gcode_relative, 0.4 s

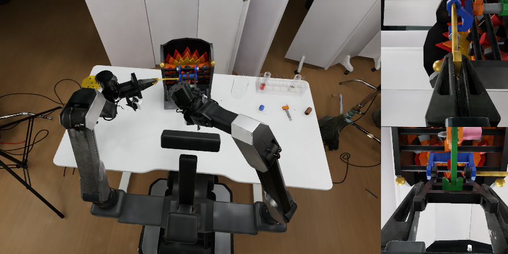R 379 30 243, 89 12 -44, -13 99 1, 60. L 426 180 227, 46 -89 1, 1 0 -100, 7. Camera -163 -15 902, 50 3 -87, 8 -100 1

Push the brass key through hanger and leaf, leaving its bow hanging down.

T1 G91 G1 X0.0 Y0.0 Z0.0 A0.0 B0.0 C0.0 S19.1
T2 G91 G1 X1.5 Y-11.8 Z0.8 A-0.2 B0.2 C0.6 S0.0
